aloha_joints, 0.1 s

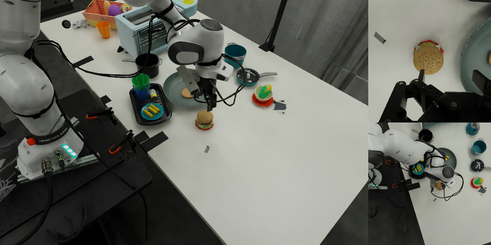R joints 10 28 -27 -125 24 149 -17, 529 -180 85, 2 0 -100, 31 95 0, 88. Camera 44 -638 791, 39 48 -78, 78 -63 0
[0.167, 0.482, -0.470, -2.181, 0.425, 2.603, -0.302, 1.00]

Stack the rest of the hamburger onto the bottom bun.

[0.154, 0.449, -0.492, -2.210, 0.398, 2.582, -0.335, 1.00]
